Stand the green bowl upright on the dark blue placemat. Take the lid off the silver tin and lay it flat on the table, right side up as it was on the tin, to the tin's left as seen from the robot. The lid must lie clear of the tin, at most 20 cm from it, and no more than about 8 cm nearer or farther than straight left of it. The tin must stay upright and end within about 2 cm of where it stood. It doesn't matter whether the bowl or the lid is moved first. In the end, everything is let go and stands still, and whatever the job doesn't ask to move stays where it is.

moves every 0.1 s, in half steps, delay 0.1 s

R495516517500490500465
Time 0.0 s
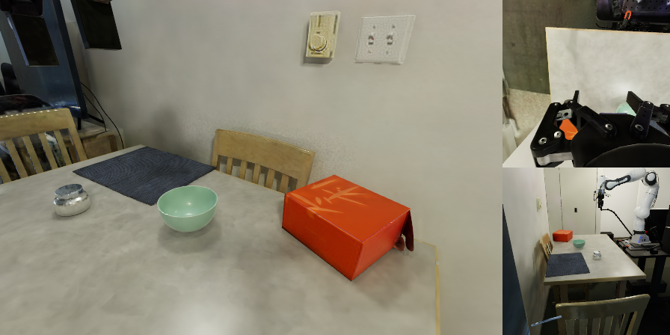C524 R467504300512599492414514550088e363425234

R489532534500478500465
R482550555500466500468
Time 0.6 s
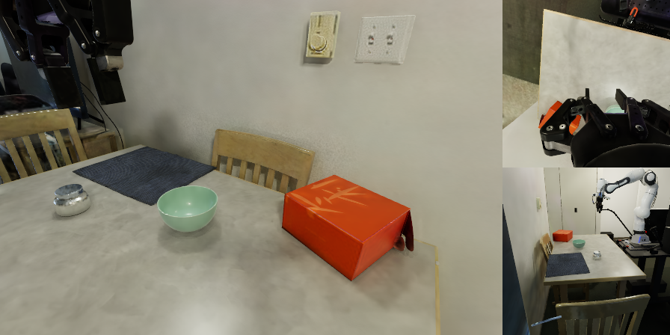C524 R463513309513599493407515532052e365425236

R487548555502466501500
R483552560504464501500
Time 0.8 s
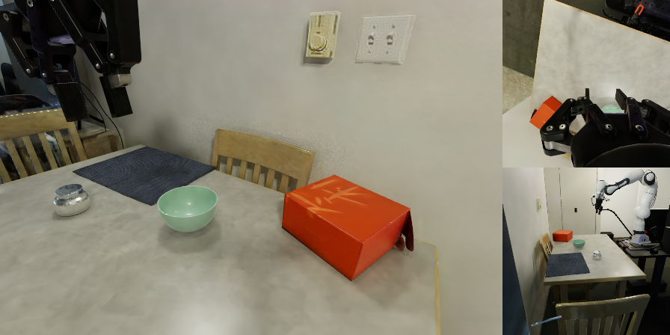C524 R462516313514599495404515524052e366425238

R481556565504460501500
R482548557503466503500
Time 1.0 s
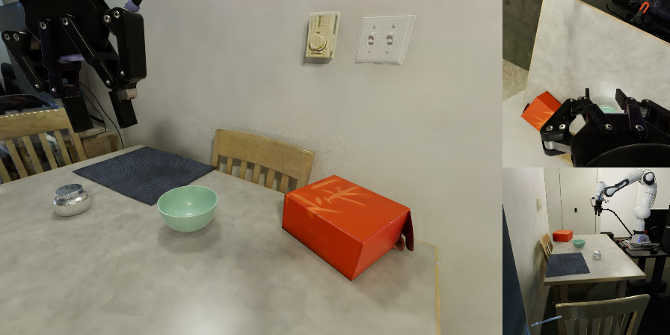C524 R461520317514599496402515515052e367425239

R481552561501464503500
R481556565501460503500
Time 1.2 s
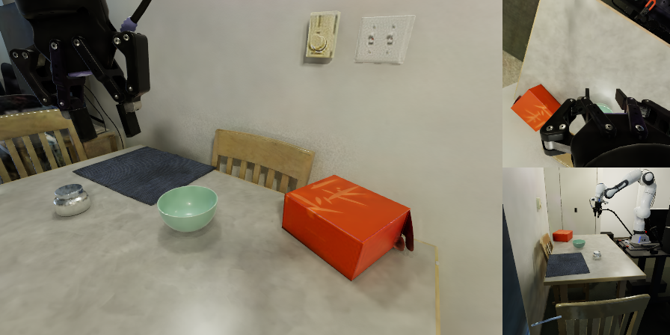C524 R459524321514599497401514506052e368425241

R486548558504466501500
R482554562504464501500
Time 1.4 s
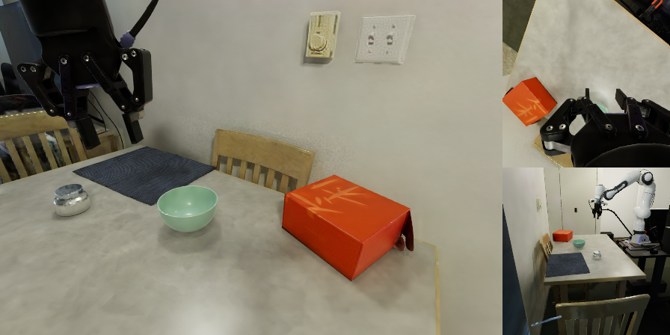C524 R458528325514599498401514497052e370425244

R481558565504460501500
R484548558502466501500
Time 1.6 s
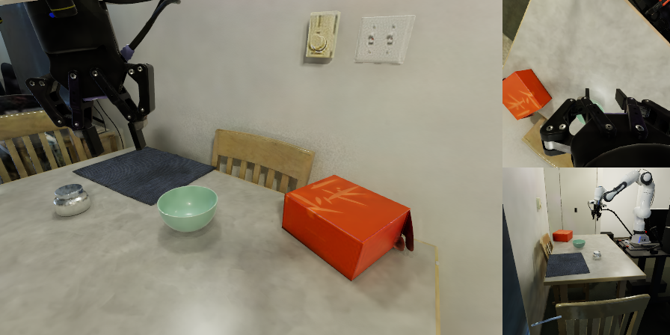C524 R456532329514599500402514488052e371425246

R482552563501464503500
R483556568501462503500
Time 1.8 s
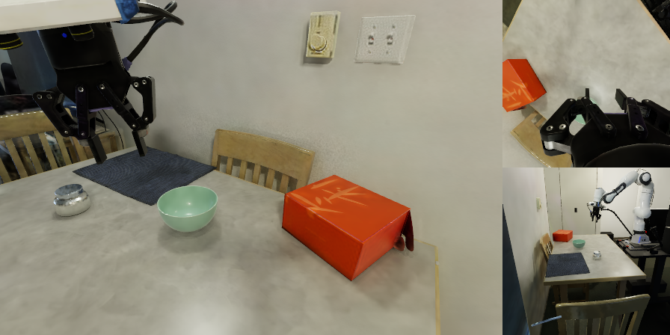C524 R455536333514599501403514479052e373425249

R485548560502466501500
R486552565502464501500
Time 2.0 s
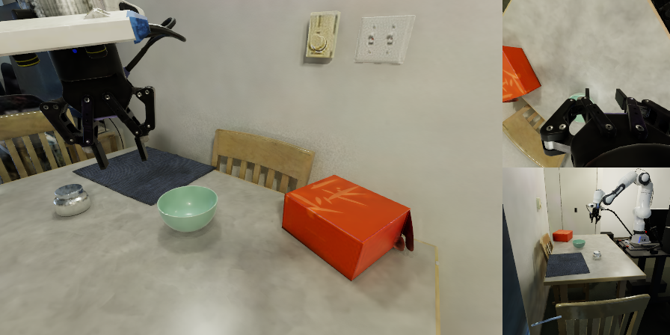C524 R453540337514599502405514471052e374426252

R486556569502460501500
R489548562504466501500
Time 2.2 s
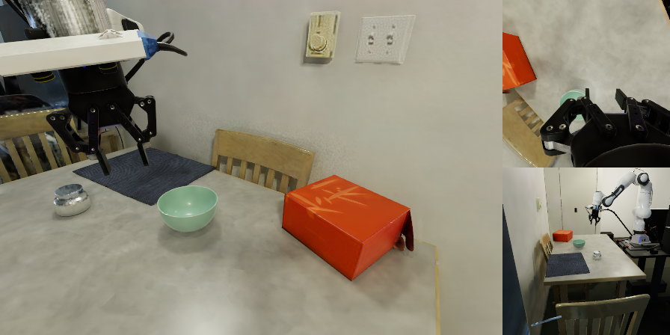C524 R451544341513599504408514462052e376426256

R489552568502464501500
R489554574502462501500
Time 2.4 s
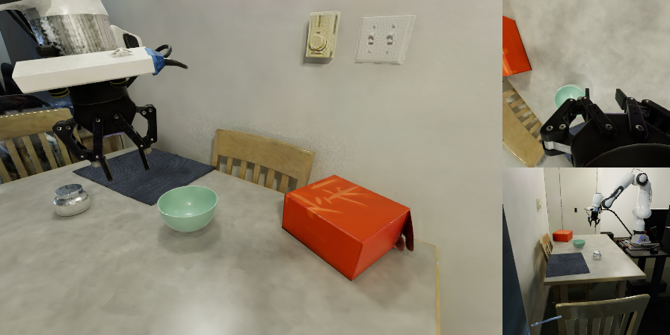C524 R450548345513599505412514454052e377427259

R491544567502466501500
R492552571502464501500
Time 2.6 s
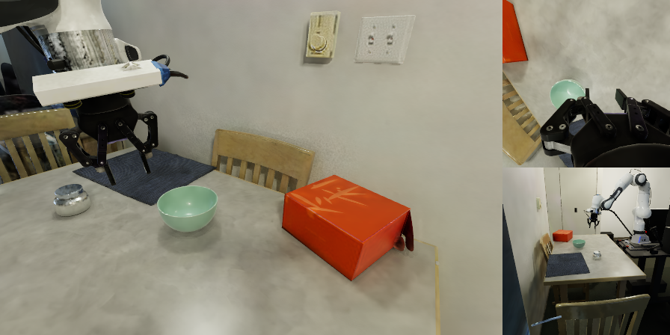C524 R448552349512599506417514446052e378428263

R491558573502462501500
R494550565502466501500
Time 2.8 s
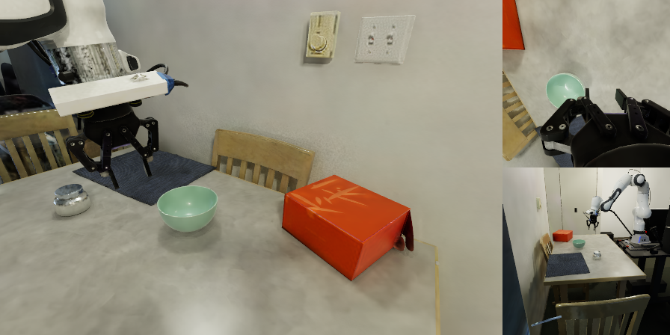C524 R447555353511599507422513439052e380429267

R495552561502468501500
R498550554502470501500
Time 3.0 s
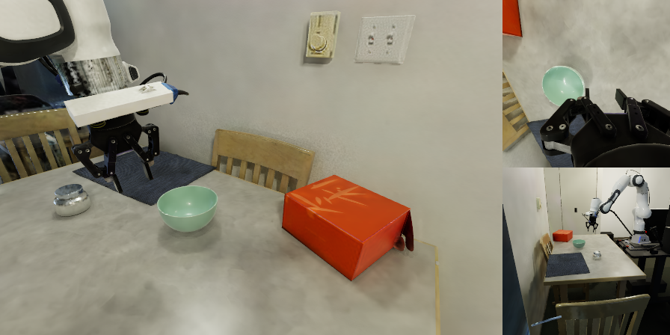C524 R445559356510599508427513433052e381431271

R501546549502472501500
R502540545502476501500
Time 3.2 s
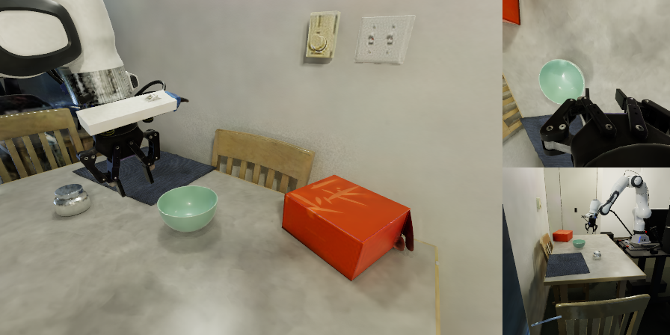C524 R444563359510599509433513427052e382432274

R505530537504482501500
R507524530504486501500
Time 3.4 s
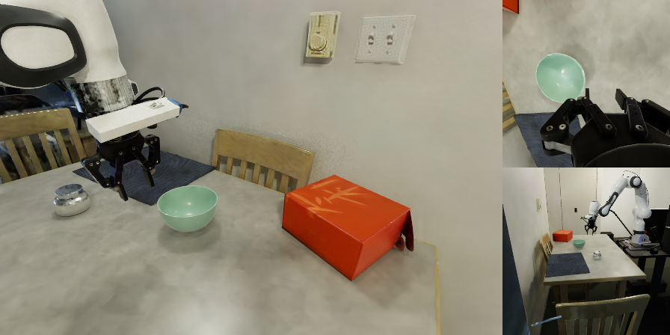C524 R443566361509599509437513423052e383434277

R509520524504488501500
R510518520504488501500
